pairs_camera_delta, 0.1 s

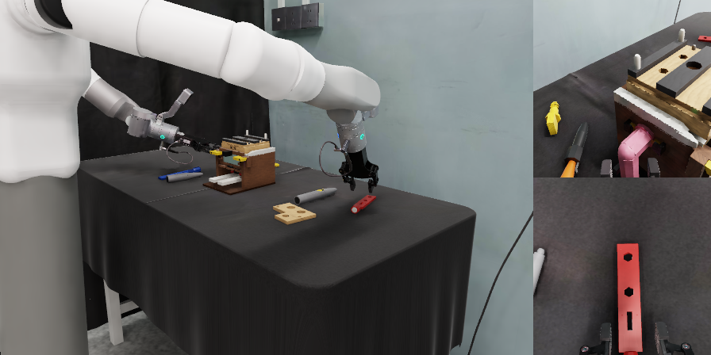R 231 18 1077, 28 68 67, 87 11 -47, 38. L -153 -86 1376, 95 32 6, -3 27 -96, 32. Camera 360, -1 -97 -26

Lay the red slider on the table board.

R: position x=+2 y=+4 z=+5 rotation rx=+0.4 ry=+0.0 rz=+0.1 grip=+1 | L: position x=+0 y=+0 z=+0 rotation rx=-0.1 ry=+0.0 rz=-0.1 grip=+1
